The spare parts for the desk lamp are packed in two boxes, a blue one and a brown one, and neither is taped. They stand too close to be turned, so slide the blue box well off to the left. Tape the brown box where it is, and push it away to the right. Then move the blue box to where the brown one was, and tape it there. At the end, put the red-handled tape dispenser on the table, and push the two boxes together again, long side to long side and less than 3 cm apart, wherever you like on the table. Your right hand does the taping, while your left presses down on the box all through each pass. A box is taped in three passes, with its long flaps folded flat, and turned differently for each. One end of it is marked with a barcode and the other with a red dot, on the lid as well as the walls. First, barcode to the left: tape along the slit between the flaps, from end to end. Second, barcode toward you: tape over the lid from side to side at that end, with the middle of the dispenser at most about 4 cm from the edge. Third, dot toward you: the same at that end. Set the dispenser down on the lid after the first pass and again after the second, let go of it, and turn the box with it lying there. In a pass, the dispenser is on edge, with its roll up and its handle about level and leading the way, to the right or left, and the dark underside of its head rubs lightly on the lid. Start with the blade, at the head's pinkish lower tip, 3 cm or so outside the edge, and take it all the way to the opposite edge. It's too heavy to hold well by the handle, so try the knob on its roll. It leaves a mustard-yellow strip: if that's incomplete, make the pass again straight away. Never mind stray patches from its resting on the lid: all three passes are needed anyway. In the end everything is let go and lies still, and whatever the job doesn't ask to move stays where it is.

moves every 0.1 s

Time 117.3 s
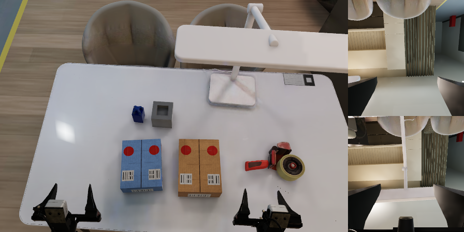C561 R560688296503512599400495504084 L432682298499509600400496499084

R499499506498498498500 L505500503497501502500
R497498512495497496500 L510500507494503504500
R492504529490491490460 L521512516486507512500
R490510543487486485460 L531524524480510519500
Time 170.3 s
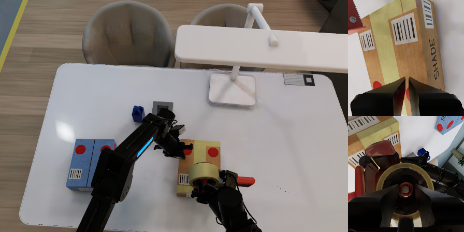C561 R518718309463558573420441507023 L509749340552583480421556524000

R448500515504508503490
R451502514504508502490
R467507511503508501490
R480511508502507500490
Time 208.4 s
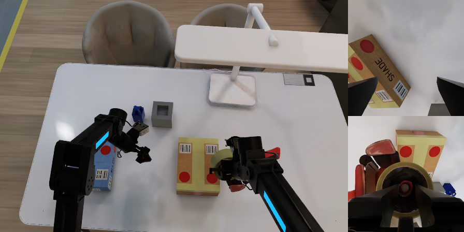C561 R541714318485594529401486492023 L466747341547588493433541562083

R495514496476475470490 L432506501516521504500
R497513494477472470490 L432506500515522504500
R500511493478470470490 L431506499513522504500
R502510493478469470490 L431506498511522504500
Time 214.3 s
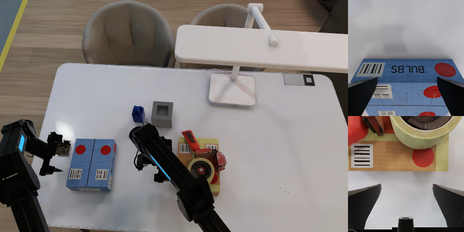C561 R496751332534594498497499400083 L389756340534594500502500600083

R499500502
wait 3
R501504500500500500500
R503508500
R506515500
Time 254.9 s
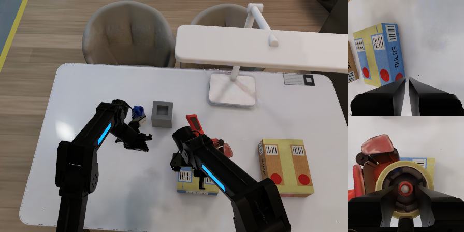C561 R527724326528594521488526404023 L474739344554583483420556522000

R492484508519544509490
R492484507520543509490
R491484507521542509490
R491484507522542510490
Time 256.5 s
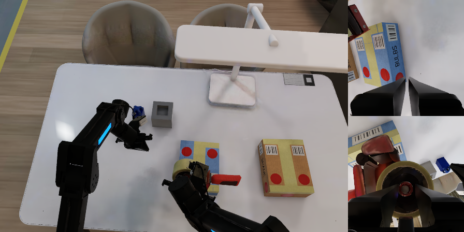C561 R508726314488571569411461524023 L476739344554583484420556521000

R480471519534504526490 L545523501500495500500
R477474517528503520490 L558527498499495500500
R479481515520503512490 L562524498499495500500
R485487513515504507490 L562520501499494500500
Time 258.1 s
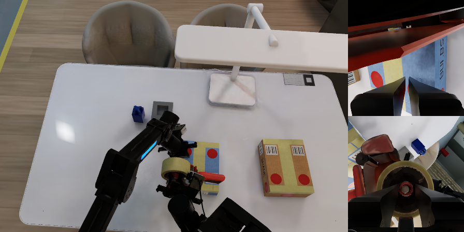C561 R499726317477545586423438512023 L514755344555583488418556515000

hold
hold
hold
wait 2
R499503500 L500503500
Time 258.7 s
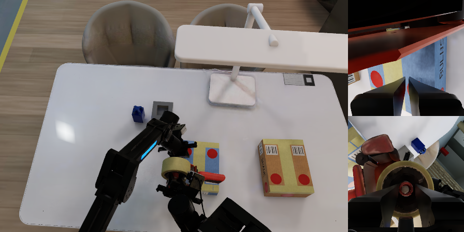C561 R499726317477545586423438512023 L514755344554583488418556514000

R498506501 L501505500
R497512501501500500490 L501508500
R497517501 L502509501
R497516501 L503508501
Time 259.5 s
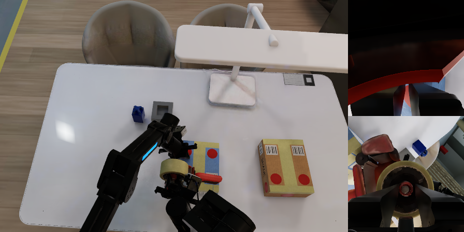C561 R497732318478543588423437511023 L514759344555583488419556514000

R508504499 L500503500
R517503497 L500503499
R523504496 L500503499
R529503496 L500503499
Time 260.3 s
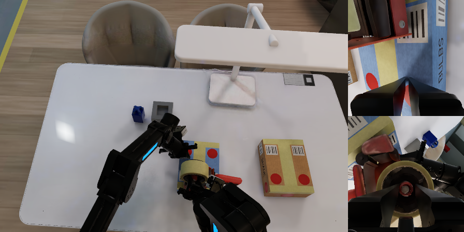C561 R515732317479543588423437512023 L515759344555582488419557515000

R530502494 L499502499
R530503494499497500490 L499502499
R529503493499496500490 L499502499
R529502493499496498490 L499502499
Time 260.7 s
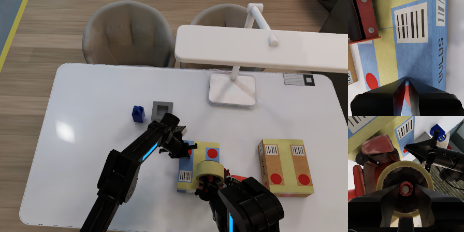C561 R530732316480543588423437513023 L515759344555582488419557515000

R528502493499496495490 L499502499
R528501493498496494490 L499502499
R527499493499495495490 L499502499
R525497493500494497490 L499502499
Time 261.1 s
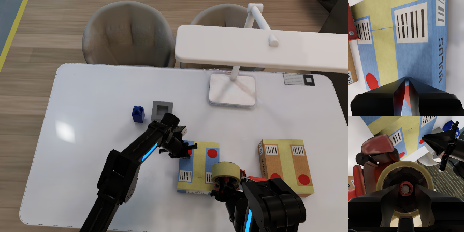C561 R544733315484546587419444515023 L515759344556582488419557515000

R523497493499494498490 L499502499
R515486494500494500490 L499502499
R507481494500494501490
R500483494499494501490
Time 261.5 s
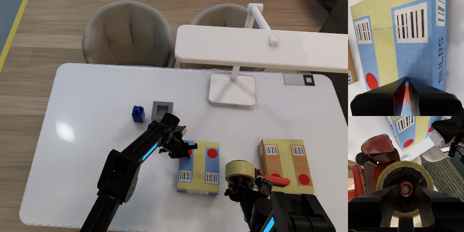C561 R554726315486545588417446514023 L515759344555582488419557515000

R495491494498494502490 L499495499
R493497494497495503490 L499491499
R492498496498495503490 L499488499
R493497497499495503490 L499485499
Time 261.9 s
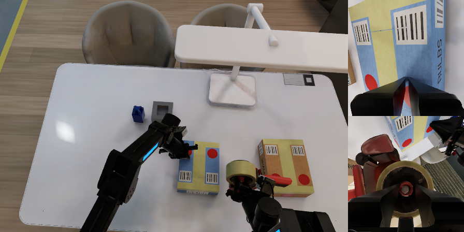C561 R554724314485547587417447514023 L514759343553584488417554515000

R494496498500495502490 L500483501
R493495499501495502490 L502480503500500497500
R493495499501496503490 L504478505500500496500
R493495499501496503490 L505475506501500495500
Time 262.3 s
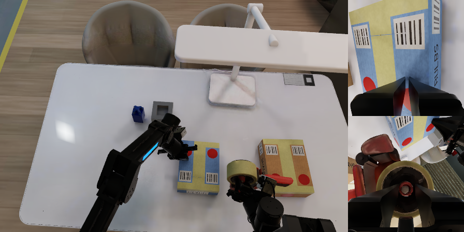C561 R554723314485547587416447514023 L513758342551585487416552513000

R493496499500496503490 L505477506501500495500
R492498499500496503490 L505480506501500495500
R492499499500496503490 L505483506501500495500
R492499500501496503490 L505483506501500495500
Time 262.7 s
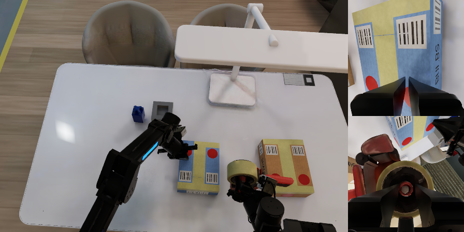C561 R554723313485547587416447514023 L513757342551585486416552513000

R493499500501496503490 L505483507502500495500
R493498500501496503490 L505483507502500495500
R494497500501496502490 L505486506501500495500
R496498500 L503492503500500497500
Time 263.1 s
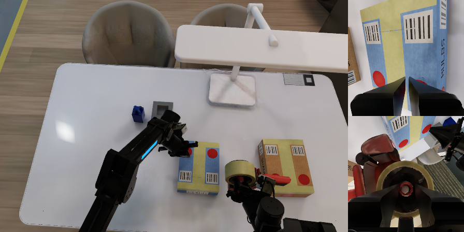C561 R553722313481547586417445511023 L514753343554583488418555514000

L501497501
hold
hold
hold
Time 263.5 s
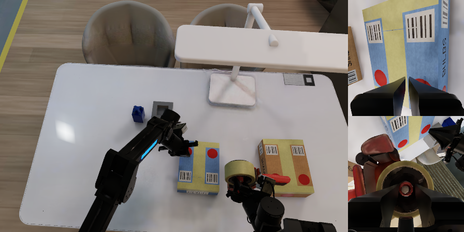C561 R552722313480547586417445511023 L514753344554583488418556514000

hold
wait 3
R498492503498500502490 L498491495500498499500
R496484505496501503490 L497481490500496498500
R488478514487502511490 L493469475502489495500
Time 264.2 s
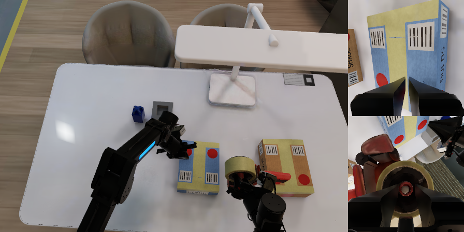C561 R551717316479547586419443512023 L512749339555583488418556510000

R480479519477503518490 L490463461503482491500
R473489523468506522490 L489474450504478489500
R469498524463507524490 L489486445505476488500
R467507525461510522490 L489506448504475488500
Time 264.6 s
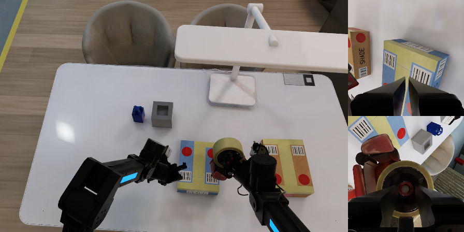C561 R541709329469567567436433537023 L506743315564576505424565490000

R466509527461512520490 L489518455505473488500
R465512527460513518490 L495530472505475489500
R467513525459514516490 L501536486505478489500
R471523518458515513490 L506525501505485492500
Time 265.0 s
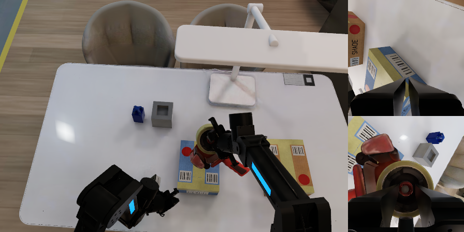C561 R527711344461583540457445572023 L504757301568569524436572472000

R473532511456516511490 L508511508504491495500
R478542503455517508490 L508499511504495497500
R482546497455517505490 L502499504502497499500
R487546489463513503490
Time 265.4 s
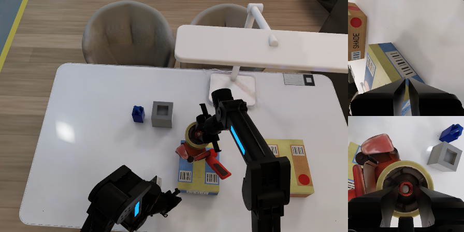C561 R519725354459591511475477594023 L506759304569566529440575471000

R491543483470510502490
R495532481479506501490
R496523479485504501490
R497511481489502501490
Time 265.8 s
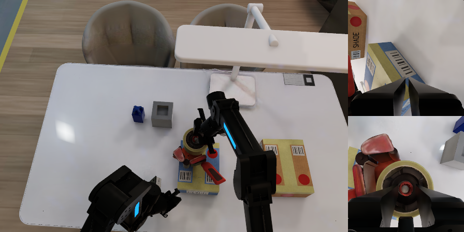C561 R518736355460591501480490597023 L506759304569566530440575471000

R498506481489502501490
R498505480489502501490
R498505479489502501490
R499505479488501501490
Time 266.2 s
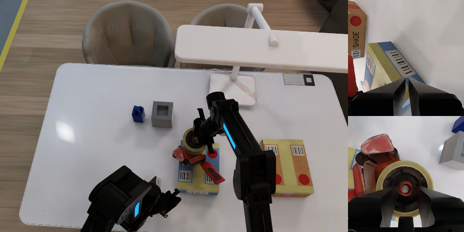C561 R517736355459591502480489597023 L506759304568566530440575471000

R499504479488501501490
R499506481490501501490
R499510486493501500490
R500516491496501500490
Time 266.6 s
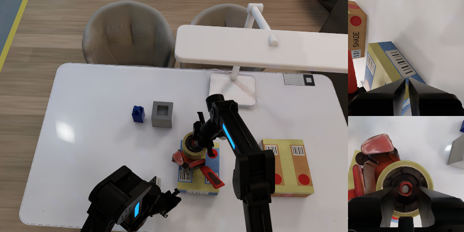C561 R517738351459591496481495598023 L506759304569566531441575471000

R500520494497500500490
R500518495496500500490
R501514494496500500490
R501507494
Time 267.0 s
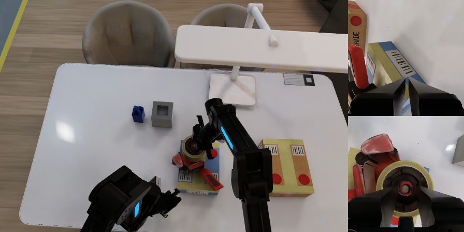C561 R517744351459591496482496598023 L506759304569566531441575471000

R501502495
R501502494497500500524
R501502493497500500524
R502503493497500499519
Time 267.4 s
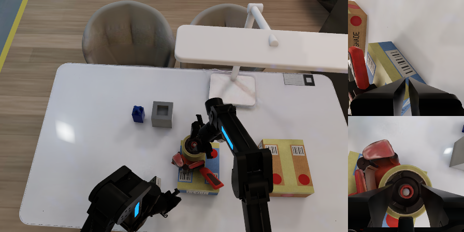C561 R515743352456590496482495598044 L506759304569566531441575471000

R506506494497500496500
R506506494497500497500
R505505496498500497500
R503505498
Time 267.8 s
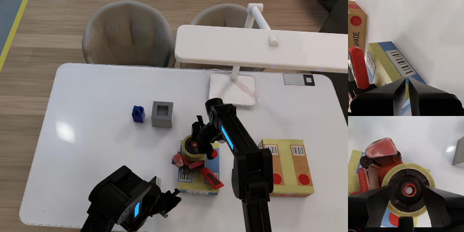C561 R517743350458590494482497598046 L506759304569566531441575471000

R502490498
R501475499
R500477500
R500486502
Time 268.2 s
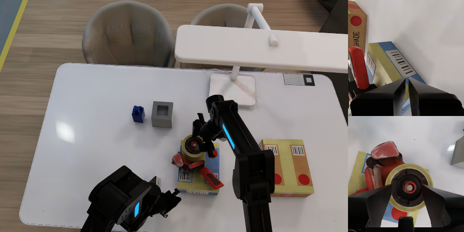C561 R517738350459591494482498598046 L506759304569566531441575471000

R499496500
hold
hold
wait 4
R504494502502497501500
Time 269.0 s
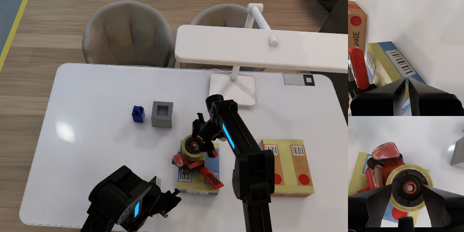C561 R517737350459591493481499598046 L506759304569566531441575471000

R508490502504494501500
R517491504512480503460
R524494506520468504460
R530502507525460505468
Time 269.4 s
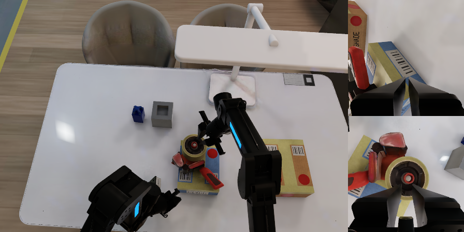C561 R524735351457590496457483588006 L506759304569566531441575471000

R530506509529455505488
R528509513531453504500
R527511515533452503500
R523516517533452502500
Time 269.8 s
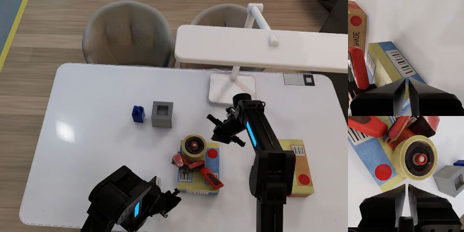C561 R535738356452588504421455541000 L506759304569566531441575471000

R522519518533452502500
R521519521534453501500
R519519521535454500500
R515518521535455498500
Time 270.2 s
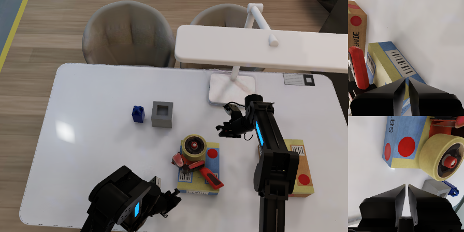C561 R543744362448585509415450482000 L506759304569566531441575471000

R512517521536455498500
R501517521536455497500
R493517520536455496500
R483518517532461496500
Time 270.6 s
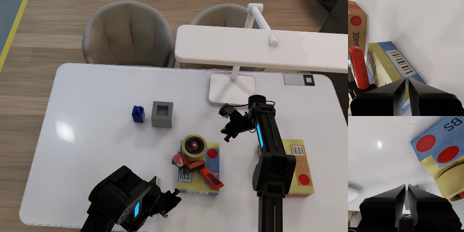C561 R547751370446582516440476424000 L506759304569566531441575471000

R476518515528467497500
R476516510518479500500
R481514505510489502500
R490507502504496503500
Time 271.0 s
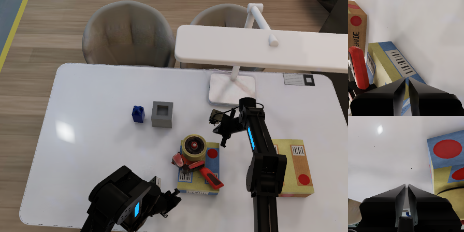C561 R539757373443580519465498406000 L506759304569566531441575471000

R494503501502498503500
R496501501502499503500
R497502500501499503500
R497500500501499503500
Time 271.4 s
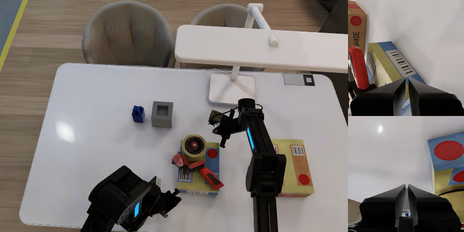C561 R539758373443580520466499406000 L506759304569566531441575471000

R497499501501499503500
R498501500
R498501499
R499501499
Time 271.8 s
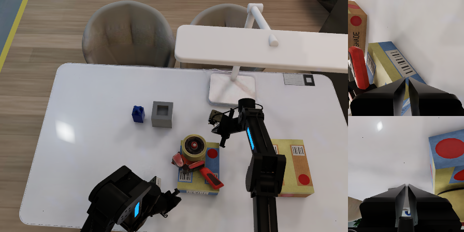C561 R538758374441579520466498406000 L506759304569566531441575471000

hold
hold
hold
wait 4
R495507499 L506506505
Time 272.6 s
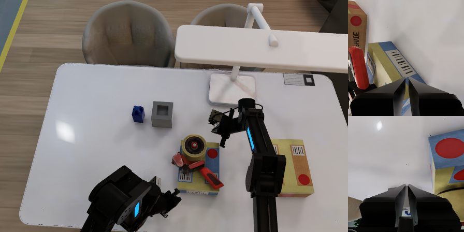C561 R538758374441578520466498406000 L507759304569566531441575471000

R489514499 L511511510
R486518499 L513516511
R484518500 L513518510
R490512494 L508512510
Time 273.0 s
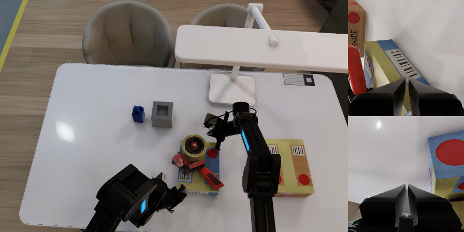C561 R533764372440578519467498405000 L512763309569565531441576472000

R497506489 L502506510
R508497487 L492504512
R516496483 L485504513
R520498477 L480504515
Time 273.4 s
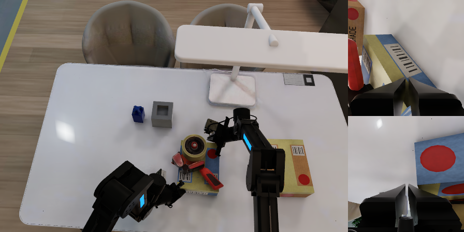C561 R534763367440577521467500406000 L510764312570566529441575471000

R525502472 L477503521
R526506465498501497500 L475501530503498502500
R524508459497501497500 L476500535504498502500
R521510454495500497500 L480500541504498502500
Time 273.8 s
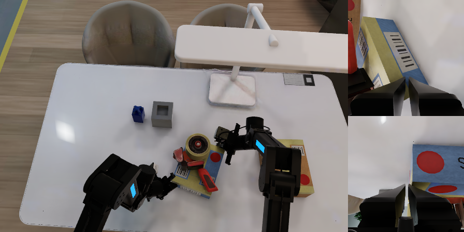C561 R542761359439575525467504406000 L502765318570566527441575470000

R519513450494500497500 L484499544504498501500
R513514445493500497500 L491498546504499501500
R505512443493499498500 L497497545504500500500
R494508443493498500500 L505496543504501500500
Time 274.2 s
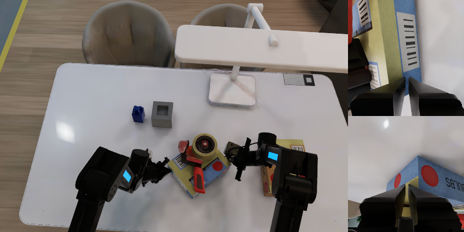C561 R552763342443578525464504407000 L496766336567568530440573468000

R488506445494498501500 L511496540504502499500
R481502451497498502500 L519497533502503498500
R477498457499498503500 L524497527501503497500
R474496464500498503500 L530498520500504497500
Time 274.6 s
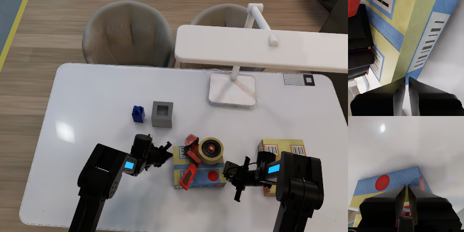C561 R549765325444580522464501407000 L498765350565568534440574469000

R472495470500498503500 L533499514499504497500
R471494476501498503500 L534500507497505497500
R471494480501499503500 L534501502496505497500
R474494487502499503500 L532503497496505497500
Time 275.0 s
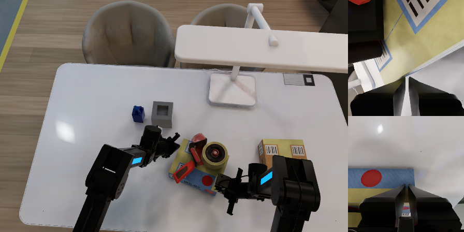C561 R540766312443580519466498406000 L506764360565567536440574471000

R477493491502499503500 L529503494496505497500
R485493498502500502500 L522504489496505497500
R491493502503500502500 L516505486496505498500
R498494501503500502500 L507506490496506498500
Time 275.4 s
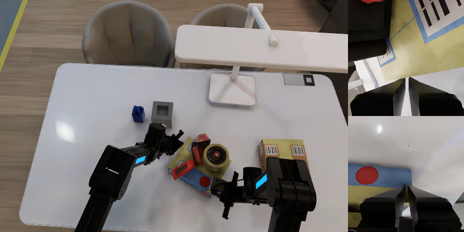C561 R537766310443580519465498406000 L509764362565567537440574471000

R502494497503499502500 L501506496496506498500
R510487493502499502500 L493503493498507498500
R516483490 L484499489502507499500
R528477498501499502500 L467497484515514501500
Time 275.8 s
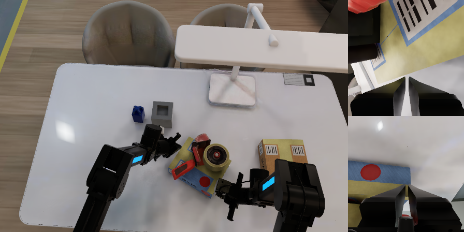C561 R542761308441578521466499406000 L505765358568566531438575475000

R534474504501497503500 L455492483529521503500
R533479525502495505500 L453493474540527504500
R525487541502493507500 L458495464546529505500
R518493549501493508500 L469495453549530506500
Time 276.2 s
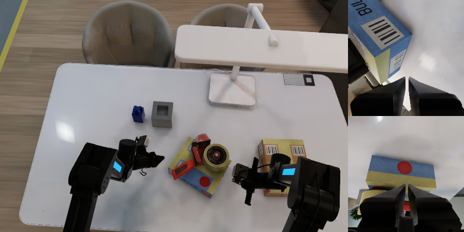C561 R555755323436573522470502405000 L487765344574557536433569528000

R516495549500493509500 L475494449550530507500
R515497549500494509500 L488492450552528508500
R514497549500494509500 L497493450553526508500
R502503537499495507500 L514497458546522508500
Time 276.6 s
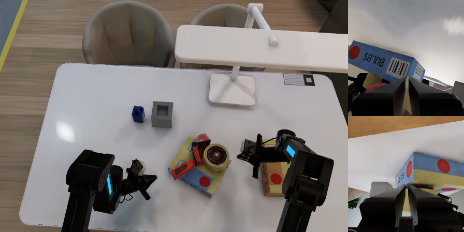C561 R561755346427566519477503403000 L483764324580543541445528579000

R491508525498496506500 L527497469540519506500
R485511510497498504500 L527498486525511504500
R483509501498499502500 L518501497512505502500
R490504499 L508501503504501501500
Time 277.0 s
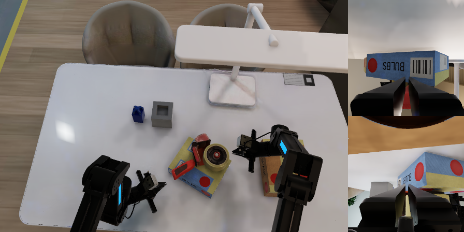C561 R557759350424564516480501402000 L492764320584536541456500590000

R496501499 L502502499
L500502498
L500502497
R500498500 L500502497
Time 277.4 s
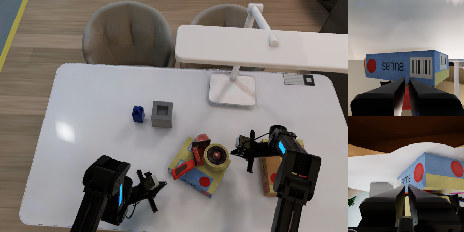C561 R556759350424564516480501402000 L492764320584536541456500590000

R500498500 L500502497
R500498500 L500502498
R500498500 L500502498
R500498500
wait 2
